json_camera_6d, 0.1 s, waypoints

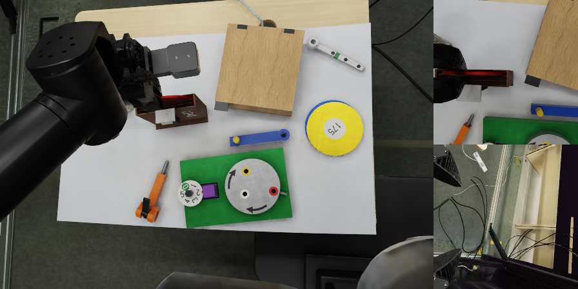R 664 -262 597, -10 -73 68, 96 -26 -13, 92. L -124 -98 750, 16 11 98, 11 99 -13, 5. Camera 865, -17 -10 -98
{"right": {"position": [0.664, -0.262, 0.597], "rotation": [-0.273, -0.633, -0.725, 0.957, -0.259, -0.134], "gripper": 0.092}, "left": {"position": [-0.124, -0.098, 0.750], "rotation": [0.980, -0.133, -0.150, 0.115, 0.985, -0.126], "gripper": 0.005}}

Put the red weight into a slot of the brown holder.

{"right": {"position": [0.664, -0.262, 0.597], "rotation": [-0.273, -0.633, -0.725, 0.957, -0.259, -0.134], "gripper": 0.092}, "left": {"position": [-0.122, -0.097, 0.756], "rotation": [0.980, -0.132, -0.151, 0.113, 0.986, -0.125], "gripper": 0.000}}
